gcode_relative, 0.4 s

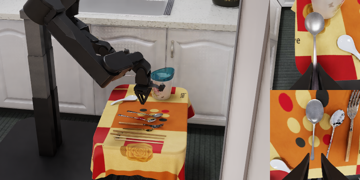R 511 -39 82, 1 1 -100, -16 -99 -1, 22. L 362 218 99, 58 -1 -81, -1 -100 0, 9. Base. Camera 761 -1798 1052, -15 88 -46, 99 16 0

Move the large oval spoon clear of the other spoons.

T1 G91 G1 X9.1 Y5.4 Z-29.2 A-0.5 B0.5 C-3.4 S21.3
T2 G91 G1 X0.0 Y0.0 Z0.0 A0.0 B0.0 C0.0 S0.0
M100 (base) 0.0 0.0 0.3
